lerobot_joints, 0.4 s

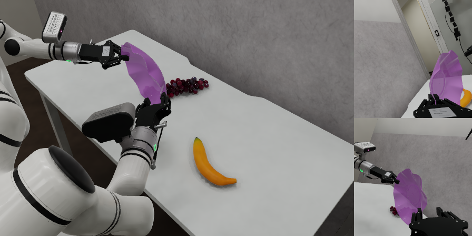R joints 5 63 20 89 -135 -56 -17, 339 -204 284, 72 68 -11, 66 -63 42, 40. L joints -21 -83 158 94 -73 35 48, 404 26 273, 70 -72 -5, -68 -63 -38, 5. Camera 16 -672 737, 47 57 -67, 77 -64 0
{"right_j1.pos": 5.2, "right_j2.pos": 62.8, "right_j3.pos": 19.8, "right_j4.pos": 88.5, "right_j5.pos": -135.3, "right_j6.pos": -56.3, "right_j7.pos": -16.8, "right_grip.pos": 63, "left_j1.pos": -20.9, "left_j2.pos": -82.7, "left_j3.pos": 158.0, "left_j4.pos": 93.6, "left_j5.pos": -72.9, "left_j6.pos": 35.3, "left_j7.pos": 47.8, "left_grip.pos": 8}

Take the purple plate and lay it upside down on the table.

{"right_j1.pos": 5.2, "right_j2.pos": 62.8, "right_j3.pos": 19.8, "right_j4.pos": 88.5, "right_j5.pos": -135.3, "right_j6.pos": -56.3, "right_j7.pos": -16.8, "right_grip.pos": 61, "left_j1.pos": -21.2, "left_j2.pos": -83.2, "left_j3.pos": 157.6, "left_j4.pos": 91.3, "left_j5.pos": -68.6, "left_j6.pos": 36.1, "left_j7.pos": 47.8, "left_grip.pos": 0}
